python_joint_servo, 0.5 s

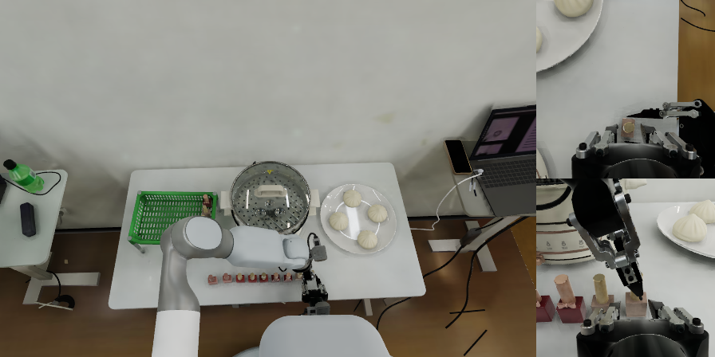R joints -68 49 -26 108 45 1 52, 386 -151 25, 83 1 -56, 1 -100 0, 39. L joints 149 90 -79 -84 -93 30 3, 393 -151 65, 3 -31 -95, -100 -10 0, 35. Camera 76 37 1348, 49 -3 -87, -3 -100 1
right.servo_j([-1.181, 0.852, -0.446, 1.880, 0.781, 0.021, 0.905])
right.gripper.move(0.039)
left.servo_j([2.606, 1.572, -1.372, -1.466, -1.631, 0.528, 0.044])
left.gripper.move(0.035)

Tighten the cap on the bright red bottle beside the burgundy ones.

right.servo_j([-1.226, 0.823, -0.460, 1.967, 0.763, 0.005, 0.958])
left.servo_j([2.533, 1.550, -1.406, -1.527, -1.689, 0.585, 0.032])
left.gripper.move(0.036)
